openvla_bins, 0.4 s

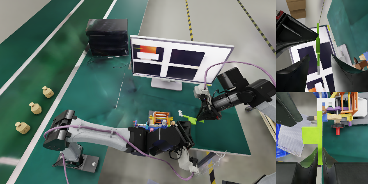R 261 110 662, -73 44 53, 10 -69 72, 7. L 200 143 632, 87 -9 48, -31 67 67, 39. Camera 869, 0 -61 -79

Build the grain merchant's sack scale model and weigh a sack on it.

128 128 128 128 128 128 0 129 128 129 128 128 128 110
